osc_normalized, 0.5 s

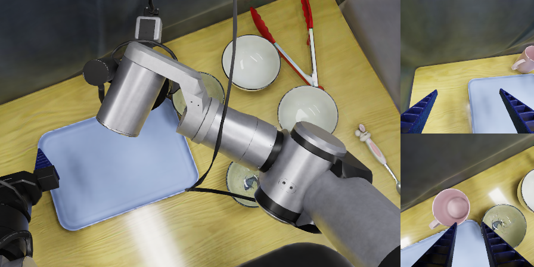R 524 -58 136, 46 -19 -87, -42 -91 -2, 43. L 437 235 223, 80 -9 -60, -12 -99 -2, 103. Camera 167 -5 1014, 23 -10 -97, -38 -93 0

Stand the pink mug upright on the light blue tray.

[-0.003, -0.002, 0.002, -0.006, -0.003, 0.001, 0.19, 0.000, 0.000, 0.000, 0.000, 0.000, 0.000, -1.00]
